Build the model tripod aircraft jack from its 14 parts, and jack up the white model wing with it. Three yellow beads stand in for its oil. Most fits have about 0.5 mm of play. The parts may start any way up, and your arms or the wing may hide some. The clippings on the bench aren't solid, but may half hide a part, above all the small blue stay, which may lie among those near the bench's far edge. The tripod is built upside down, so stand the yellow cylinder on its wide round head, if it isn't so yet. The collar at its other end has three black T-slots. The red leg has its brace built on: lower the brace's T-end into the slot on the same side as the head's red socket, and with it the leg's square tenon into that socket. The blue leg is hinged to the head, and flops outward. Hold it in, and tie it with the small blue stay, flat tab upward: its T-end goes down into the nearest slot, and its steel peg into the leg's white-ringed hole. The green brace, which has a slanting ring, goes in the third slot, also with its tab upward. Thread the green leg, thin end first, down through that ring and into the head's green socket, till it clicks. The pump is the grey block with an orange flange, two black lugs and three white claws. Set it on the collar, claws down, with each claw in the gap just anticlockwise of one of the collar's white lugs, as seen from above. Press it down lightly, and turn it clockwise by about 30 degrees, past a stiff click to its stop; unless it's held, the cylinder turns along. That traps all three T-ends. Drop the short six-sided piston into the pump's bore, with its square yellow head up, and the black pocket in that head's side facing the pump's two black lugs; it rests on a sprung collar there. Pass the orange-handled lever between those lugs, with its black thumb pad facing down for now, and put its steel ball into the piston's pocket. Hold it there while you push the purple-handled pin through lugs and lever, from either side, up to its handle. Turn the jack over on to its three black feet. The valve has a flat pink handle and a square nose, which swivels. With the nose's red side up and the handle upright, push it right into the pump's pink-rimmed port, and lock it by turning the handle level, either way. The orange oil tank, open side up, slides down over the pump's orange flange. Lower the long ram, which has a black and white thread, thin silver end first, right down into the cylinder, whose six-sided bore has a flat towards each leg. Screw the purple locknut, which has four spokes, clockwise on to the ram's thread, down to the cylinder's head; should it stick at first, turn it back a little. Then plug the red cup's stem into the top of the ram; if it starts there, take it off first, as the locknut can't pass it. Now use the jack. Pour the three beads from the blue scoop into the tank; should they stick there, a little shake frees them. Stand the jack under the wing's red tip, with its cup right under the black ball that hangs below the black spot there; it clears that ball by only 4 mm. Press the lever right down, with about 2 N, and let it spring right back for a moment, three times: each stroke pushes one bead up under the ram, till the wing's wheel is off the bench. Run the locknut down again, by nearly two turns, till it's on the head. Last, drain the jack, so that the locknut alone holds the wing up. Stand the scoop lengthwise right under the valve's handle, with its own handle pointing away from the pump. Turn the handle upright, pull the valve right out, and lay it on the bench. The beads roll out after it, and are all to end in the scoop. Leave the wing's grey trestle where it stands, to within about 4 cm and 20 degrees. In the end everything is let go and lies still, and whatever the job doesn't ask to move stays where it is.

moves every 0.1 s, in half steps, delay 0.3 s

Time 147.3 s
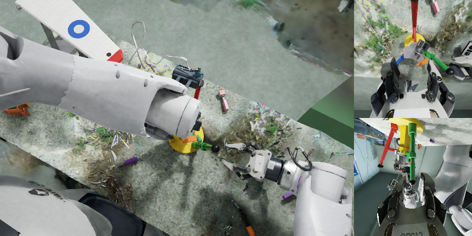C569 R531706305411525538466520408032e555658217 L505700324511596527593499464075e433594305

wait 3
R486504508500500500494 L502516503500500503494
R475506513500502500494 L505528507498500504495
R469506512 L504534509
R477504506 L503526508
R482504506e503490508 L502522506
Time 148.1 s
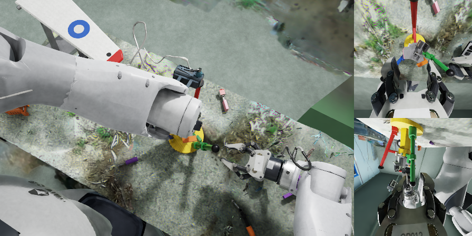C569 R530707306411526538466520408029e555658217 L505702325511596527593500464072e434595305

R483504507e503486510 L502518503
R485506503 L501514504
R491502501 L501508502
R492500503 L500508503e500514510
R491502504 L500512503e501516512
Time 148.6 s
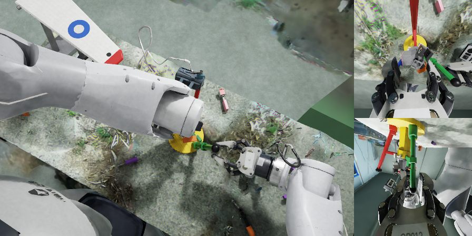C569 R525708308411525539466520408027e555657218 L506707326510596526593500464070e436600306

R486502505e503488510 L501514502
R486502505e504486512 L504512502
R493504500 L501506502
R497502500498500501473 L499504498498500501460
R498500501498500501473 L500502500498500501460
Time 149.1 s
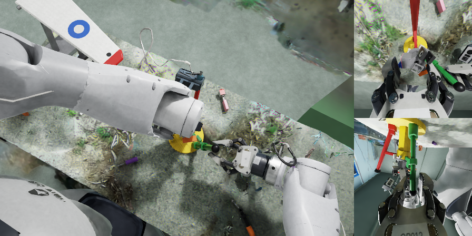C569 R523708309411525539465520408027e555656219 L506709327510596526593500464070e436602307

R498500501500500500485 L501502502501500502460
R497500500500500500485 L500502503501500502460
R497500500500500500485 L500502503500500500460
hold
hold
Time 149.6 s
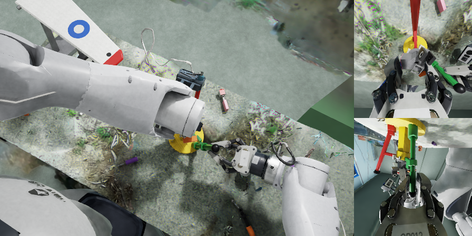C569 R522709309411525539465520408015e556655219 L506710327509596526593501464060e436603307

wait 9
L500506500
L500508500
L498508501
L500506500
L500502500
L500500500
hold
hold
L500502500
L500504500
L500504500
L500504500
L500504500
L500504500
L500504500
L500504500
L500504500
L500504500
L500504500500506500490
L500504500500512500490
L498502501500516500490
L497502500500516500490
L496504498500516500490
L496504498498516501490e490506517
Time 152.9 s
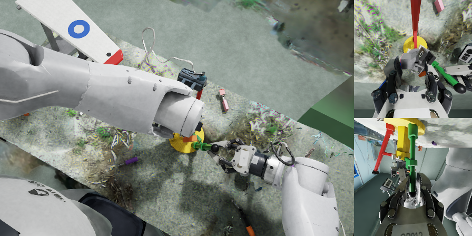C569 R522709309411525539465520408015e556655219 L507710327511596526591500459060e436603308

L497506500500514503490e489510520
L498506497498512501490
L498506497498514501490
L498504497498516501490
L499504498498516501490
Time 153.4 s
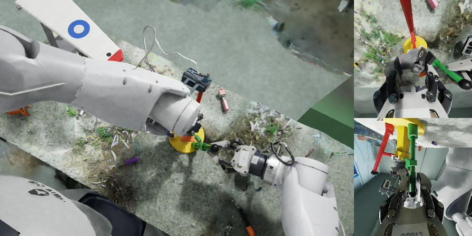C569 R522709309411525539465520408015e556655219 L507710328515596524585501447060e434603310

L499502498498516501490e487508519
L499502498500516500490e486510525
L498504497498514501490
L498506497498514501490
L499506498498514501490
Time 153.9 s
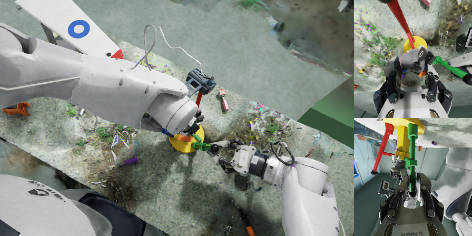C569 R522709309411525539465520408015e556655219 L508710328518596522576501435060e433602311

L499506498498516501490e488512518
L499504498500516500490e486514522
L498504497498514501490
L498504497498516501490
L498504497498508501490
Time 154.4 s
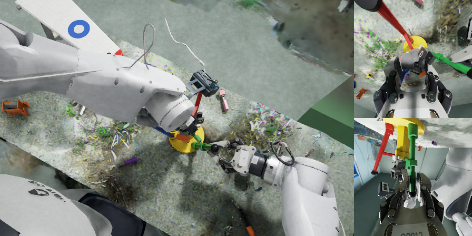C569 R522709309411525539465520408015e556655219 L508710328520596519567501425060e431603314

L496504498
L496504498e496508508
L498504497
L498506497
L498506497
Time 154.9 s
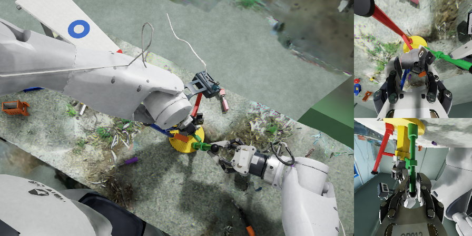C569 R522709309411525539465520408015e556655219 L508710328522596518561501421060e430604315

L496506498
L496506498
L498504497
L498504497
L496504498
L496504498
L498504497500504500490
L499506498500506500490
L499504498498508501490
L500500500500500500490
L500500500500500500490
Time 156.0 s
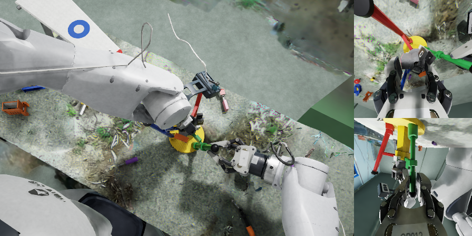C569 R522709309411525539465520408015e556655219 L508710328522596517560501420060e429604316

hold
hold
hold
hold
R500500500500498500514 L500500500500500500514
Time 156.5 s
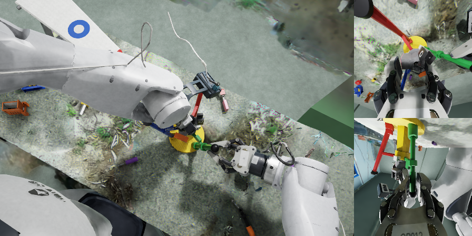C569 R522709309411525539465520408015e556655219 L508710328523596517558501419060e429604316

R500500500500498500513 L500500500500500500513
R500500500500500500511 L500500500500500500511
R498496501
R498496501
hold
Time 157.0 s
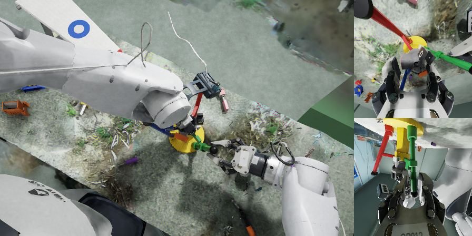C569 R522709309411526538466520408026e556655220 L508710328523596517558500419070e429604316

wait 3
R515496494 L496486498
R526492489 L494472495
R531494488 L495466496
R520498493 L498478497
R515500494 L498484497e486500512
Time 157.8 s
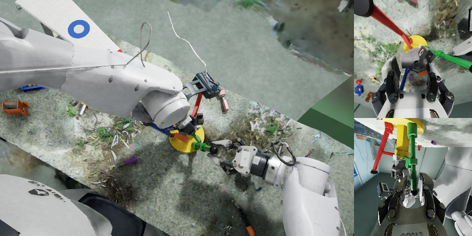C569 R523708308411525538466520408027e556655219 L508709328522596517558501419071e429603317

R514500492 L497484495e486502515
R514498492e503482508 L498484494
R514500495e504480509 L498488494
R513502494 L499486498
R511500495 L499486498
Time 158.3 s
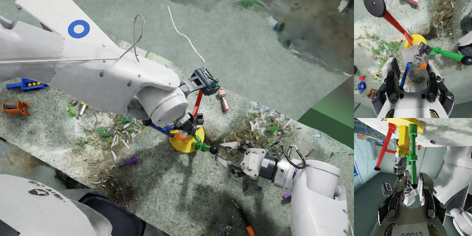C569 R528707307411525539466520408027e556654219 L507704327522596517558501419071e426601318

R511500495 L499486498
R511500495 L499488498
R508500497 L500492497
L500496497e495504506
Le495506506
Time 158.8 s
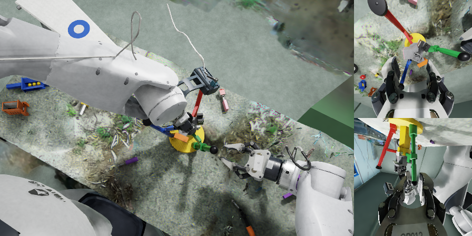C569 R530706306411525538466520408027e556652220 L506701327522596517558501419071e425599318

hold
hold
hold
hold
hold
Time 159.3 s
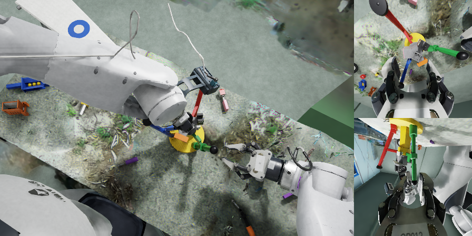C569 R531706305411525538466520408027e556651220 L506701327523596517558501419071e424599319

L487474495499500498461
L475450489499498498461
L446426482498496494473
L419416476495496493492
L394430485492488496500
L384448492490482497500e372470530
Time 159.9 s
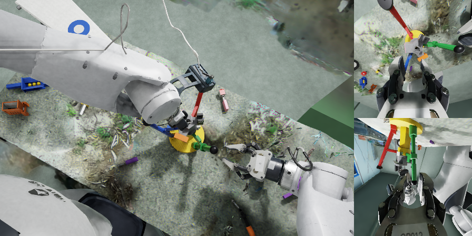C569 R531706305411525538466520408027e556651220 L502694325523596516559499419037e418595320

L374474501489480498500e370488531
L373488507487480499500
L370510517491480504500
L371524523493478505500
L374542523497480502500
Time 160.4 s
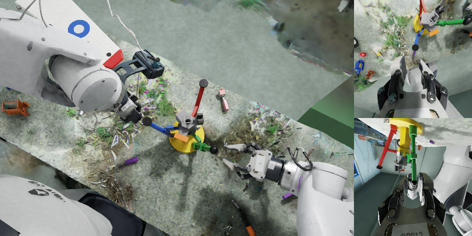C569 R531706305411525538466520408027e556651220 L474681323525596512569491429032e390586326

L380552524501480502500
L386570522506480501500
L396580522509480499500
L408600519512478499500e453548509
L421610520514476500500e478556518
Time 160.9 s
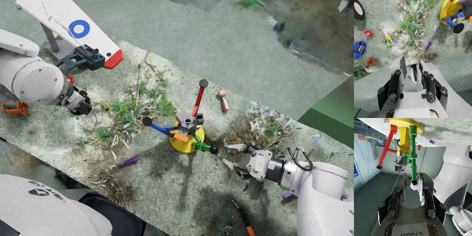C569 R531706305411525538466520408027e556651220 L444690330522597515581491442032e363590328

L443624521512472504500
L466632524512466506500
L487612519507474507500
L498588511502486506500e564552531
L501544509501494504500e545516515
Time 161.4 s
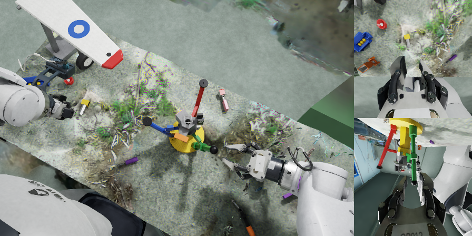C569 R531706305411525538466520408027e556651220 L427714338518593533592496461032e356604332

L496516505
L497504502
hold
hold
hold
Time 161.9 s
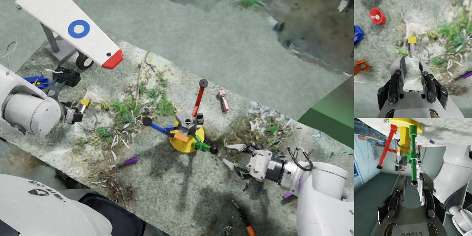C569 R531706305411525538466520408027e556651220 L426728341511592537595500470032e366615338

hold
L502524506500500500494
L505544514500500500494
L503534510
L500520507e532490504
L502516506e537484503
L501516512
L501516512
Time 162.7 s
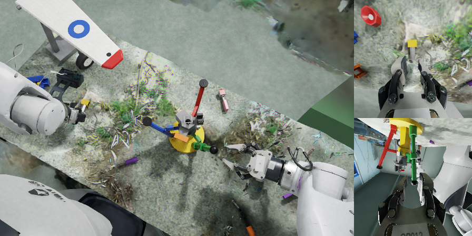C569 R531706305411525538466520408027e556651220 L427735342511592537595500470027e369618339

L502512506500500500473
L501504502500500500473
L500500500499500498485
L500500500499500498490
L499500498500500500490e507494500
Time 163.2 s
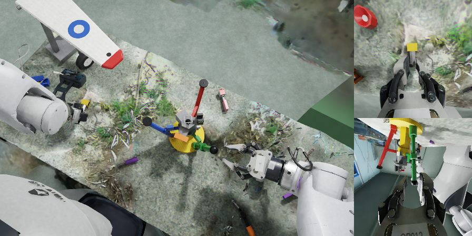C569 R531706305411525538466520408027e556651220 L427738344511592537595501470013e374617339

L499500498500500500490e507494500
L499486498
L500470500
L502460503
L501460502
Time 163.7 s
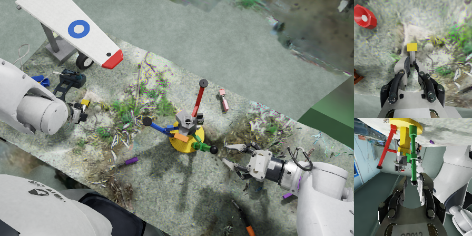C569 R531706305411525538466520408027e556651220 L427738344511592537595500470011e375616339

L501476502e507470495
L501490502e513480498
hold
hold
hold
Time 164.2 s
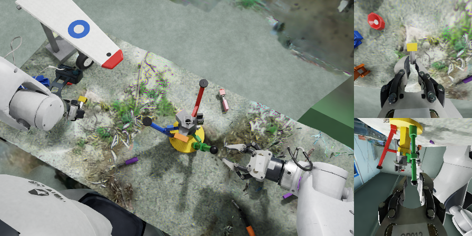C569 R531706305411525538466520408027e556651220 L427731344511592536595500470011e373611338

hold
hold
hold
R504482492506502491514 L501482487494510495490
R510464486513504484514 L500462476487518489490
R492444481526504471509 L499460471494532482490
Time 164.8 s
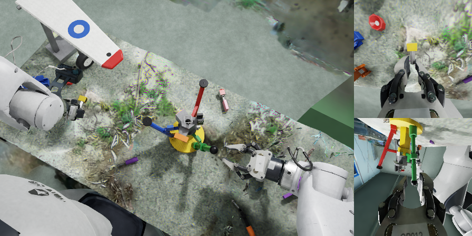C569 R531706305411525538466520408027e557651218 L427730344511592537595500470011e373609337

R468440476535502460500 L505468465504544475490
R440426471539498458500 L500484458510544473490
R423418471539498458500 L502492462518542470490
R403414478534496458500 L502498464525538470490
R395416484531494461500 L498502462525536470490e476542507
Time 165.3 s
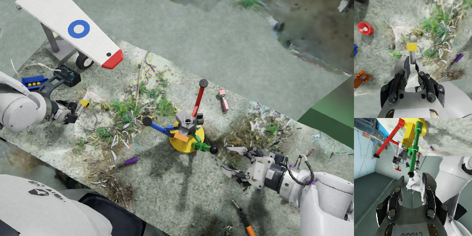C569 R529698300421539547471544415041e557645202 L430723337536589529582486444011e364603334

R386418498525490463500 L498504462530532469490e475558510
R385426508518490463500 L495504469534524468490
R383438525512488465500 L492504469537522469490
R381446536506486467500 L491502470538520471490
R384458548500482468500 L489500474541518471490
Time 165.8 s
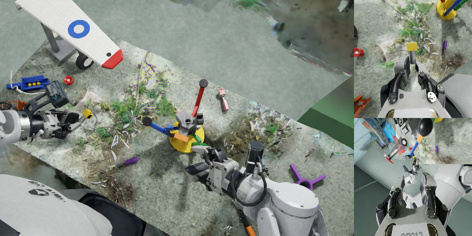C569 R507680298437553557494570428041e553641186 L433719329570563532552485416011e359610334

R388464557498478470500 L491494477545516470490
R394472568498478472500e496464684 L488490479548512474490e464584484
R396476574496478473500e472454682 L486486480549510475490e453576475
R391480570492480481500 L485478489553506477490
R391482568492482486500 L486472490554504479490
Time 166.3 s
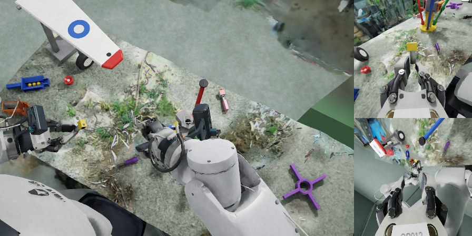C569 R479670309447569549523568430041e557634213 L433716323590526535534509406011e356630336

R413494550496486488500 L487460492554504483490e393540426
R428504534500490490500e445450568 L486452498556500485490e352534384
R463506517501496494500e468452528 L493414532557482494490e339512359
R491502504 L499382554556468499490e358492355
L526360575544466503490e401474396
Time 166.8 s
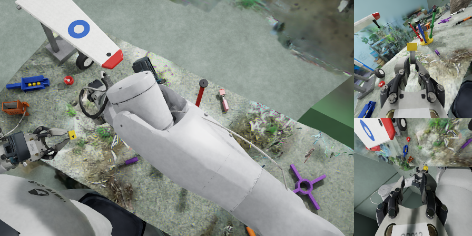C569 R454666324451578538543560432041e547624248 L431708317595493531531541414011e344644327

L549346590533468506490e435466433
Re493464493 L563364588522476504490e466476465
Re490458490 L567394570512488499490e491496491
R503502500 L538446532
L510488507
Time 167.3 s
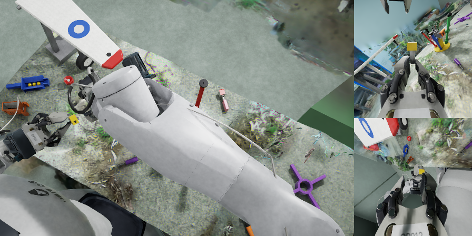C569 R451667325452579538544559433041e543618251 L438689326589485542543558431011e325645310

hold
hold
hold
hold
hold
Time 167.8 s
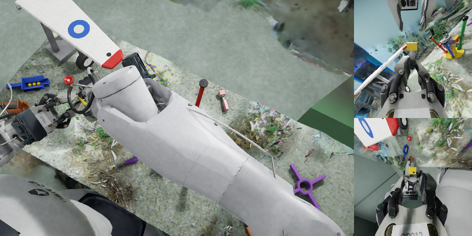C569 R451667325452579538545559433041e542614251 L444679332588483544545560434011e324645309

hold
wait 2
R493514507498498501494
R483528514498498501494
R480536517498498501495
R482534516e481496521
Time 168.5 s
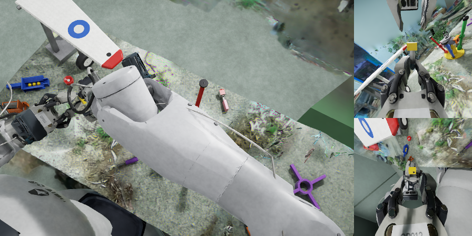C569 R451667325452579537545559433040e542613251 L444679332588482544545560434011e324645309

R490522510500500500465e487488509
R501508504500502497465
R504500502500502500478
R504500502500500500478
R504502502500500500479
